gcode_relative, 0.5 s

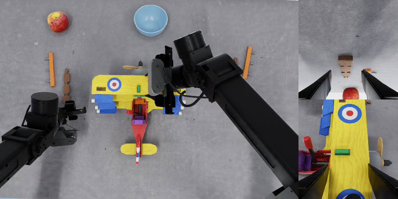R 398 -6 155, 14 65 -75, 98 0 18, 54. L 375 268 42, 62 8 -78, -12 99 0, 40. Camera 145 -8 766, 32 0 -95, 1 -100 0

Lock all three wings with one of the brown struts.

T1 G91 G1 X0.0 Y0.0 Z0.0 A0.0 B0.0 C0.0 S42.4
T2 G91 G1 X21.6 Y2.5 Z-28.0 A0.0 B0.0 C0.0 S38.8
